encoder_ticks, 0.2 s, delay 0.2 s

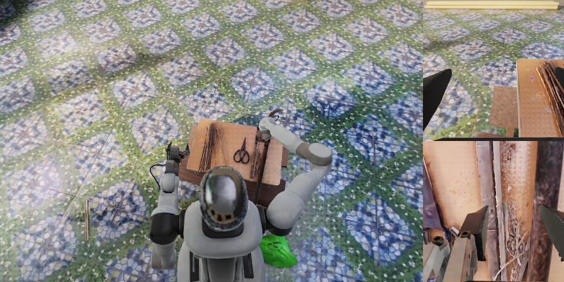R joints 13 47 -70 70 146 -36 53, 571 -304 62, 12 -4 -99, -31 -95 0, 50. L joints 76 -80 -31 -116 -5 23 6, 539 212 210, 96 -14 -25, -15 -99 -1, 98. Camera -176 27 1479, 49 0 -87, -5 -100 -2
2201,2579,1255,2843,3708,1642,2651,50,2915,1132,1700,733,1989,2307,2121,98

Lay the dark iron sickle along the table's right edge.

2202,2561,1253,2824,3678,1625,2618,50,2915,1132,1700,733,1989,2307,2121,98
